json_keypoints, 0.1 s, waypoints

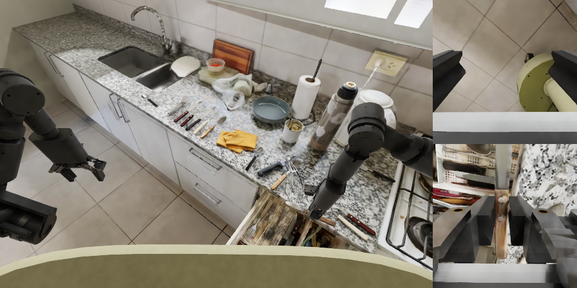R 396 -306 48, -1 -3 -100, 87 -48 1, 13. L 466 411 124, -2 -1 -100, 2 -100 1, 78. Base. Camera 117 -1 688, 66 1 -75, 1 -100 0
{"right": {"points": [397.0, -301.7, 168.3, 381.8, -297.6, 48.1, 410.9, -313.7, 48.5]}, "left": {"points": [468.3, 411.8, 243.6, 466.8, 361.9, 124.1, 464.4, 459.4, 123.2]}, "base": [0.0, 0.0, 0.000]}

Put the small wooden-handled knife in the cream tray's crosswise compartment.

{"right": {"points": [365.8, -240.2, 99.2, 355.9, -240.1, -20.8, 372.5, -251.2, -20.5]}, "left": {"points": [468.2, 412.0, 243.7, 466.6, 362.1, 124.2, 464.1, 459.7, 123.3]}}
